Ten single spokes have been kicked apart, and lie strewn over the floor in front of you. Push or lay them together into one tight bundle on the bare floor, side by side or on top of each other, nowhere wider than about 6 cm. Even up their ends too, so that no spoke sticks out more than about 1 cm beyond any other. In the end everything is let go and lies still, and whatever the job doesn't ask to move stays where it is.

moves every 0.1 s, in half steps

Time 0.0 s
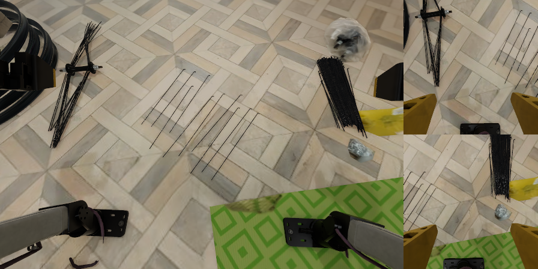C566 R598565306503589546600499496094 L411566314503589545600498498094

R489510501503494501500
R479522499506488499500
R462540499513478500500
R443544502521468501500
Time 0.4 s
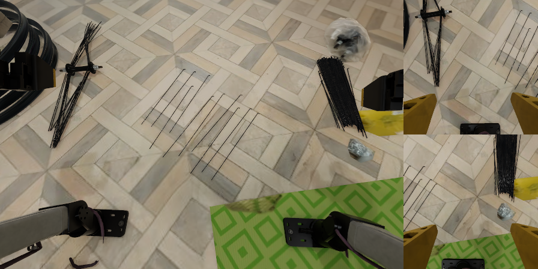C566 R595572304500589545600499501094 L411566314503589545600498498094

R446530509525468501500
R446528517529466503500
R442534523530462505500
R445532519528464506500
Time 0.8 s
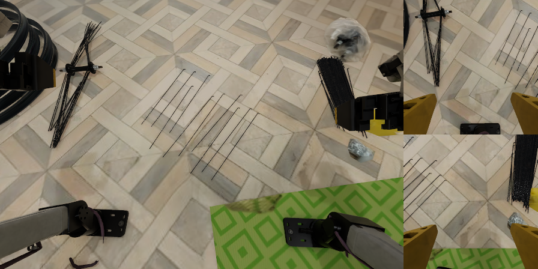C566 R588582303491586551599500517094 L411566314503589545600498498094

R438532518528462506500
R437530521531462509500
R439528518529464508500
R438528518530462510500
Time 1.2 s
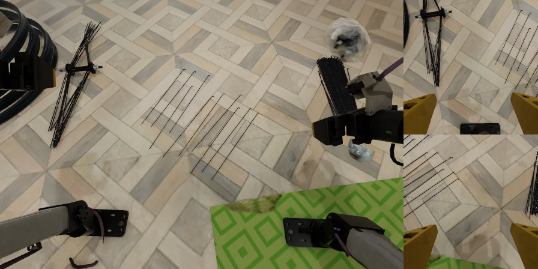C566 R580591303480581555595501532094 L411566314503589545600498498094

R434528520532460510500
R438526518530464510500
R434528516529462512500
R433526518530460514500
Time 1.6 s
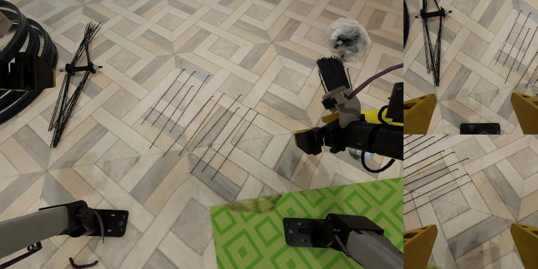C566 R572601304467576557588502548094 L411566314503589545600498498094

R438522516529462512500
R433524514528462515500
R429526516531460516500
R435524513526462516500
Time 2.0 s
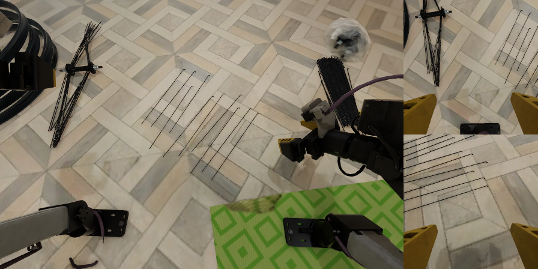C566 R563610303454569556579503562094 L411566314503589545600498498094

R439522513523466515500
R446510517525468514500
R448508513523470515500
R456504511521474514500
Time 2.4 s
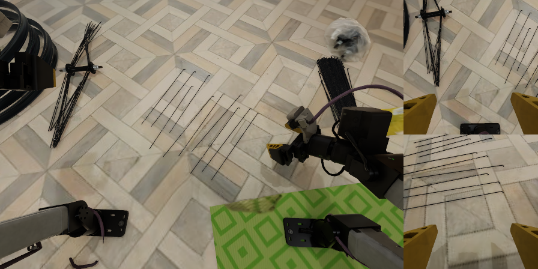C566 R557616304444564553570503571094 L411566314503589545600498498094

R462498508518478513500
R468492507516482510500
R471494506513484509500
R474496502511484508500
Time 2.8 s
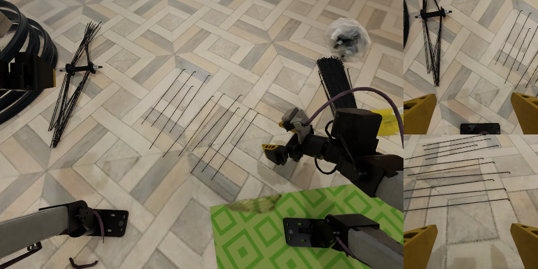C566 R554617305438559552566502575094 L411566314503589545600498498094

R475502499509484509500
R474504498509484509500
R474504498508484507500
R479498498508488507500
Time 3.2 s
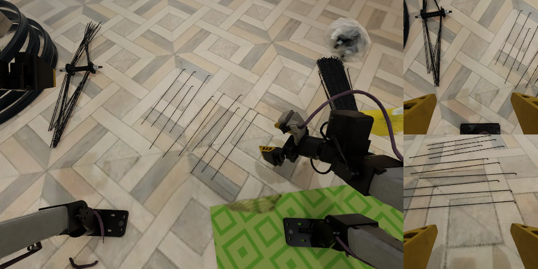C566 R552619305435557550562502578094 L411566314503589545600498498094

R482492500507490505500
R486490498507492505500
R487490497505492504500
R489492497503492505500
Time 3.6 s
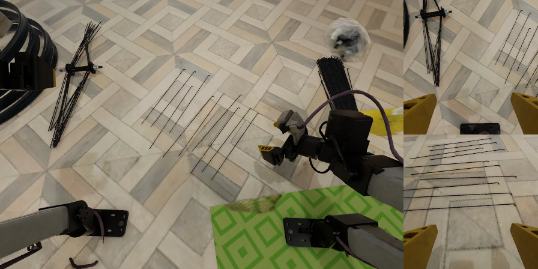C566 R551619306435556551562501579094 L411566314503589545600498498094

R488494495503492505500
R489494497503494505500
R489494497502494504500
R491496496502494504500
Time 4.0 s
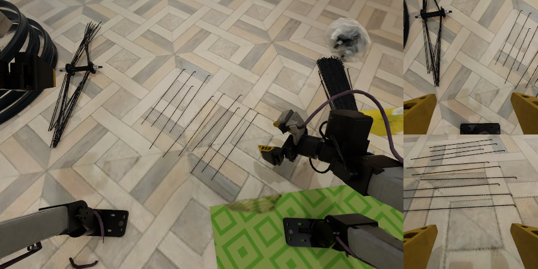C566 R551619306434556551561501579094 L411566314503589545600498498094

R491496496502494504500
R491496496502494504500
R491496496502494504500
R491496496502494504500
R491496496502494504500
R491496496502494504500
R494498496
R494500496
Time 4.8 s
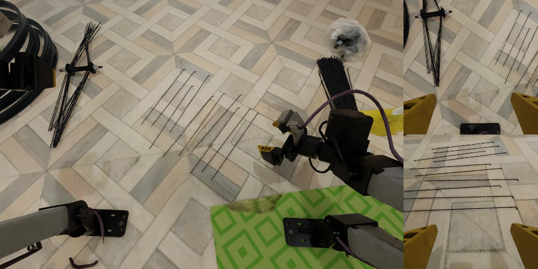C566 R550618305432554550560501580094 L411566314503589545600498498094

R496500497
hold
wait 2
R495516498
R493536499
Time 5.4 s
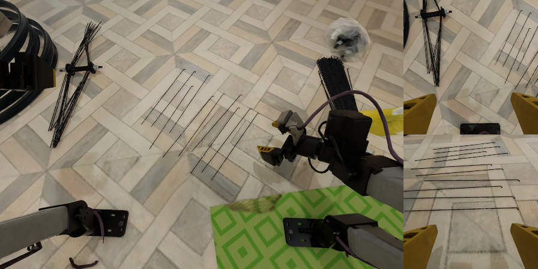C566 R550620305432554549559501581094 L411566314503589545600498498094

R487566502501500502500
R486580507
R488558515510502502500
R489536531517504503500
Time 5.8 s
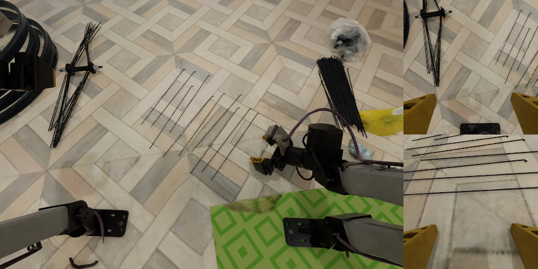C566 R547635301430557543556507582094 L411566314503589545600498498094

R487522545523506502500
R481526541519508502500
R477530530509508500500
R464526523499510498500
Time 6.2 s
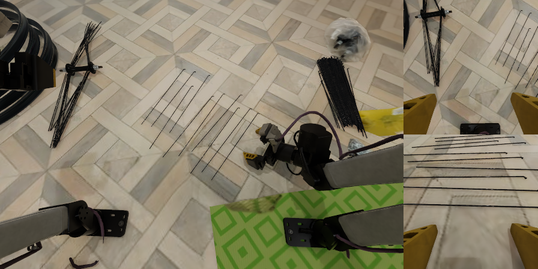C566 R541636307426548547554500584094 L411566314503589545600498498094

R456528520494512492500
R448532522492514488500
R448532522490516489500
R450530525490518489500
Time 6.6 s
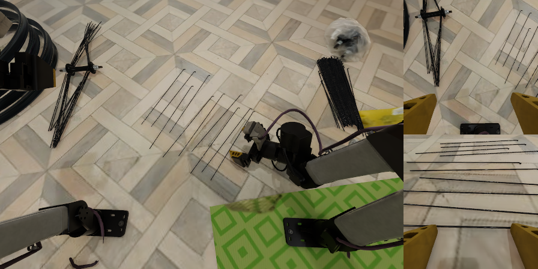C566 R529636309424547546552499586094 L411566314503589545600498498094

R451534523489518488500
R447538525489516488500
R443540525489516488500
R441538530489516488500
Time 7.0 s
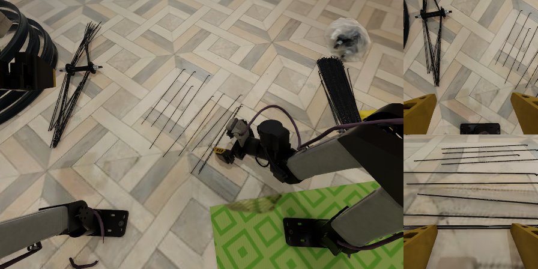C566 R516636312424546546552499586094 L411566314503589545600498498094

R442538532488514486500
R464534527488514486500
R467534532488514486500
R464538539488512486500
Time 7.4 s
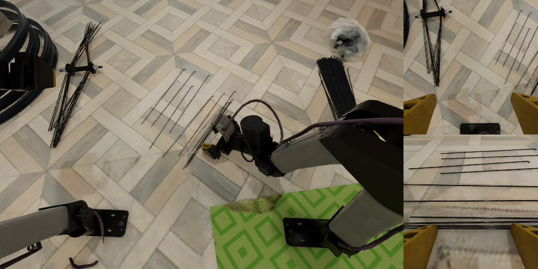C566 R505636316425547547552499585094 L411566314503589545600498498094

R467538537489512488500
R464542539489510488500
R460542541489510488500
R466544535489508488500
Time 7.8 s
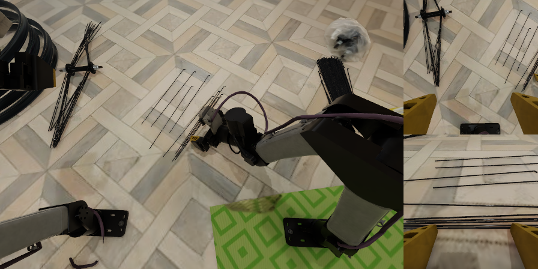C566 R496636323425546547552499585094 L411566314503589545600498498094

R463544537488508486500
R461548538488508486500
R468546534490508485500
R464550534490506485500
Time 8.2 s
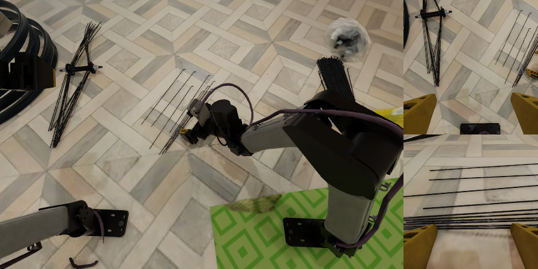C566 R487636329424546546552500585094 L411566314503589545600498498094

R465548533489506483500
R467548532490506485500
R472552525489506483500
R480556522489506483500
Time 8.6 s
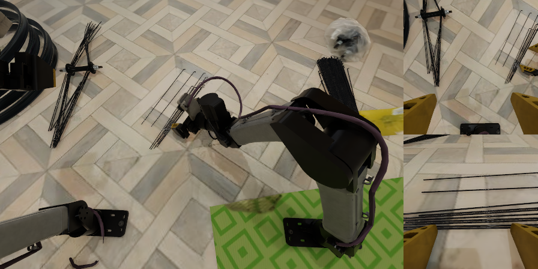C566 R479636335424546546551500586094 L411566314503589545600498498094

R481554521490506485500
R488558515490506485500
R495556512489508483500
R501554506489508483500
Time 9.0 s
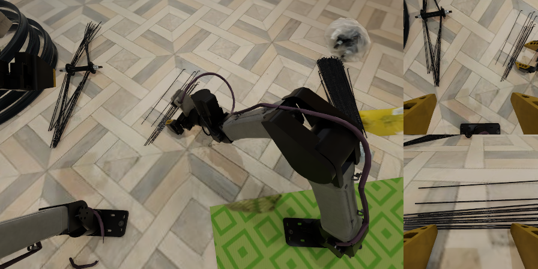C566 R474636338424546545551500586094 L411566314503589545600498498094

R503554505489506483500
R503554505489506483500
R501554506490506485500
R501554506490506485500
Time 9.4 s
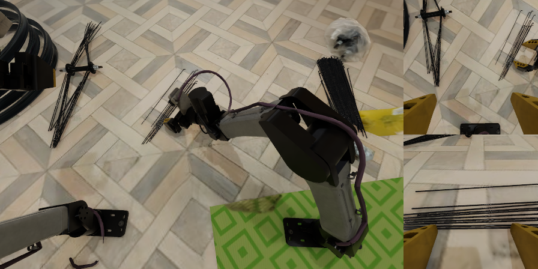C566 R472636340424546545551500586094 L411566314503589545600498498094

R503554505490506485500
R507554501490506485500
R511554499490506485500
R514554497490506485500
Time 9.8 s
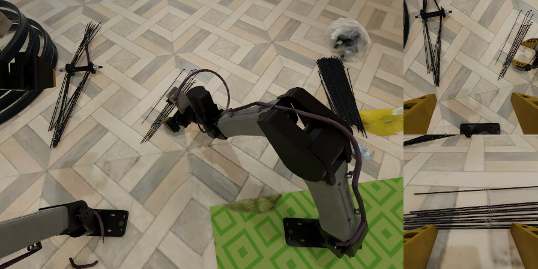C566 R470636341424547545551500586094 L411566314503589545600498498094

R514554497490506485500
R500500500500500500500
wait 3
R501502502
R503504501
R502502504
R502502504
R501504502
R504502503
R502502504
R503504501
R501502502
R502504504
R504504503
R502502504
R501502502
R501502502
R501502502
R502502504
R502502504
R504502503
R504502503
R501502502
R501504502
R502502504
R504502503
R501502502
R501502502
R502502504 L509514504502504499460
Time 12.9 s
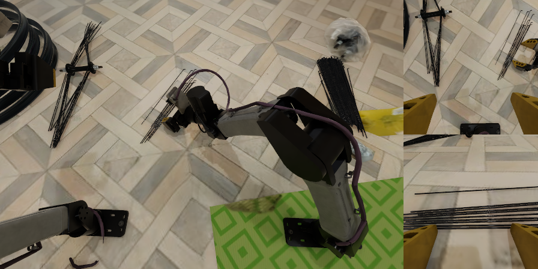C566 R470636340424547545550500586094 L411566314503589545600498498085

R504502503 L516528510503506501460
R502502504 L531548518504512500460
R504502503 L540556526512514501467
R502502504 L539554532516514501476
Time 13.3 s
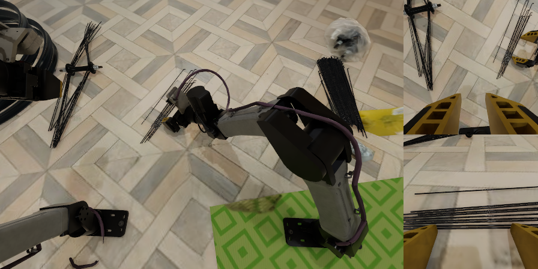C566 R470636340424547545550500586094 L416576315507590543600497490026

R501504502 L539552536518512500492
R501502502 L538548543521512501500
R502502504 L542552546520514499500
R504504503 L543554545520514499500
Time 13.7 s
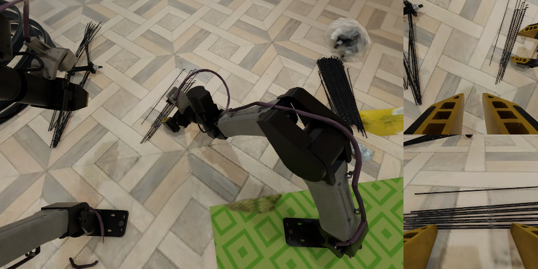C566 R470636340424547545550500586094 L423588318510589545598498482023

R501502502 L542552548521514498500
R501504502 L544552547521514498500
R502502504 L544550547523514497500
R502502504 L547552548522514495500
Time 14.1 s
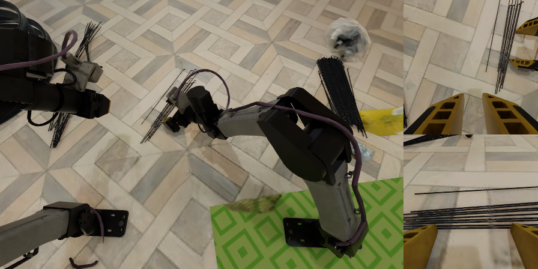C566 R470636340424547545550500586094 L430600322515586548596499473023

R501502502 L548556550521516496500
R502502504 L549558551520516494500
R502502504 L551560551518518495500
R502502504 L551560548519518493500
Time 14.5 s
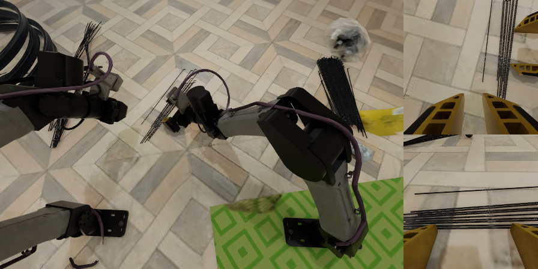C566 R470636340424547545550500586094 L436612327519584551594499466023

R501502502 L552554545519518493500
R504502503 L549544542519518493500
R501502502 L542532539517516494500
R501502502 L538522535515514494500
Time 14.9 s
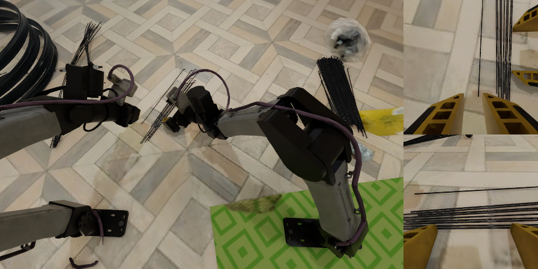C566 R470636340424547545550500586094 L442621331523582553592500460023

R501502502 L532518528512512494500
R503502501 L528516519511510495500
R502502504 L523514515509510495500
R502502504 L522514511506510495500
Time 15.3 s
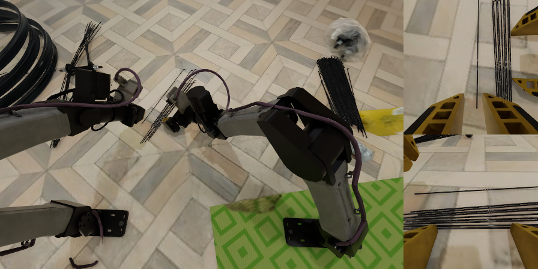C566 R470636340424547545550500586094 L444624333526579555590501457023

R503504501 L521514510504510495500
R501502502 L520516508504510495500
R501502502 L521518505503510496500
R501502502 L521516505503508496500
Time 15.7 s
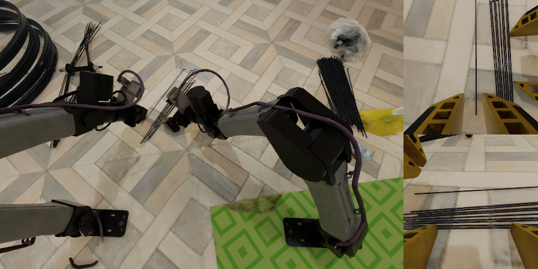C566 R470636340424547545550500586094 L446626335527578556590501455023

R502502504 L518510504503508496500
R502502504 L514506502503506496500
R504502503 L512504501501506497500
R501502502 L511506499
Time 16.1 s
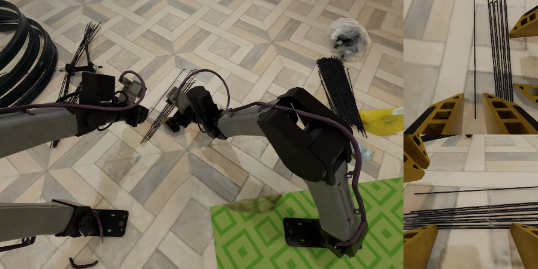C566 R470636340424547545550500586094 L447626335528578556589501455023

R501502502 L511506499
R504502503 L511506499
R504502503 L511506499
R501502502 L511504499
L511504499
R504502503 L509504500
R502502504 L507502501
R502502504 L507502501
R501502502 L506502499
L507502501
L507502501
R503502501 L506502499
R502502504 L506502499
L506502499
L506502499
L506502499
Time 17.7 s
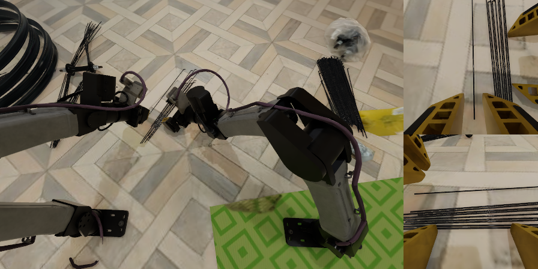C566 R470636340424547545551500586094 L447626335529578556589500454022

L504502500
L504502500
L504502498
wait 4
L500522500
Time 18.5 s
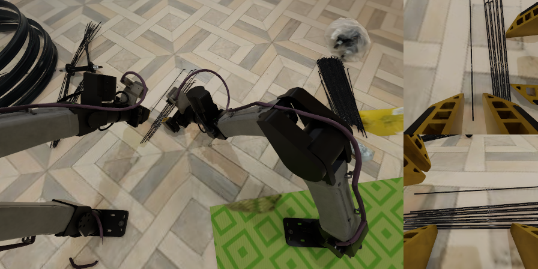C566 R470636340424547545551500586094 L448627335530577556588500453022

L500542500
L497552499
L499548503
L500526509
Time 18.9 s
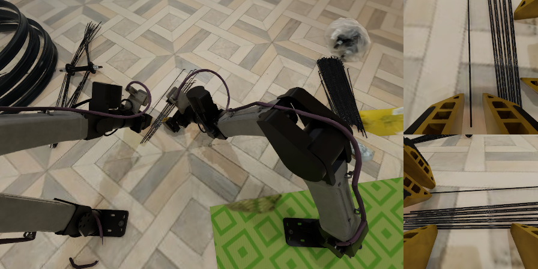C566 R470636340424547545551500586094 L448636333530579553588499452022

L500514513508500498500
L500510509506500499500
L498512505
L497512499500498500477
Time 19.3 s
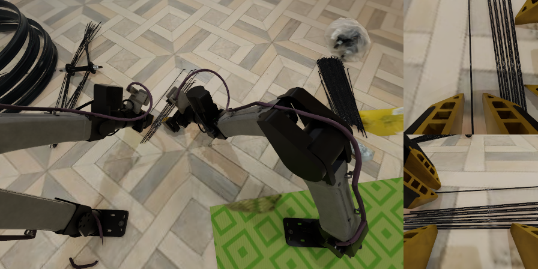C566 R470636341424547545551500586094 L448636336531576557588500452015

L495512496496498502477
L495514494496498502493
L493512495495498503500
L492512493495498503500
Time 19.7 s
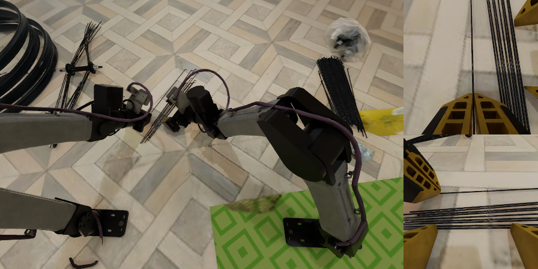C566 R470636341424547545551500586094 L449636336531576557588500452002

L492512493495498503500
L497512499495498503499
L500510504495498503499
L503510510495498503499
L505510513495498503499
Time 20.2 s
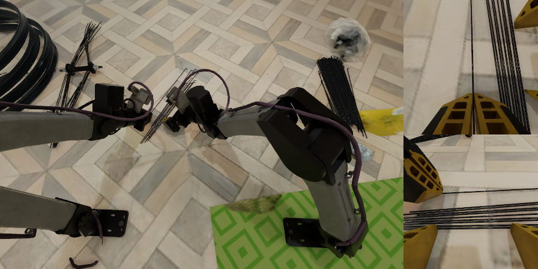C566 R470636341424547545551500586094 L449636337532575557587500451002

L505510513493496504499
L500510509493496504499
L500508509493496504499
L498508510493494504499
